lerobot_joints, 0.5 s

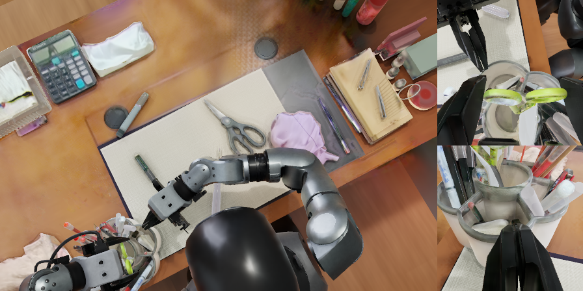R joints -59 -17 61 2 31 14 40, 167 153 93, -27 91 -33, 96 28 0, 0. L joints 79 85 73 -21 -48 -18 -79, 119 199 158, -8 -69 -72, -99 13 -1, 61. Camera 107 15 944, 18 -8 -98, -42 -91 0
{"right_j1.pos": -59.4, "right_j2.pos": -17.4, "right_j3.pos": 60.6, "right_j4.pos": 2.3, "right_j5.pos": 31.1, "right_j6.pos": 13.8, "right_j7.pos": 40.3, "right_grip.pos": 0, "left_j1.pos": 78.8, "left_j2.pos": 85.1, "left_j3.pos": 72.5, "left_j4.pos": -21.3, "left_j5.pos": -48.2, "left_j6.pos": -18.1, "left_j7.pos": -78.6, "left_grip.pos": 74}

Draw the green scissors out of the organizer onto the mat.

{"right_j1.pos": -59.3, "right_j2.pos": -17.7, "right_j3.pos": 61.3, "right_j4.pos": 3.2, "right_j5.pos": 30.9, "right_j6.pos": 14.4, "right_j7.pos": 40.6, "right_grip.pos": 0, "left_j1.pos": 82.8, "left_j2.pos": 72.9, "left_j3.pos": 70.6, "left_j4.pos": -17.9, "left_j5.pos": -65.0, "left_j6.pos": -25.5, "left_j7.pos": -81.3, "left_grip.pos": 25}
